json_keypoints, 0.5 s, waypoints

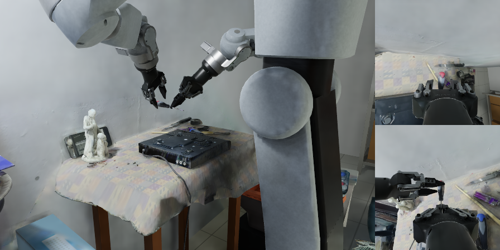R 449 -88 126, 57 41 -71, 0 -87 -50, 3. L 502 -82 136, 24 -57 -79, 0 -81 59, 49. Camera -238 682 352, 60 -75 -27, -78 -63 0
{"right": {"points": [380.4, -136.5, 212.1, 448.7, -77.6, 132.2, 448.7, -97.5, 120.8]}, "left": {"points": [472.9, -13.8, 230.8, 501.7, -109.9, 156.5, 501.9, -54.3, 116.4]}}

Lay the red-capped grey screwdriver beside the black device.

{"right": {"points": [379.9, -136.2, 212.5, 448.2, -78.4, 131.9, 448.2, -95.8, 121.9]}, "left": {"points": [474.0, -15.6, 228.9, 503.0, -94.5, 142.2, 503.1, -72.8, 126.6]}}
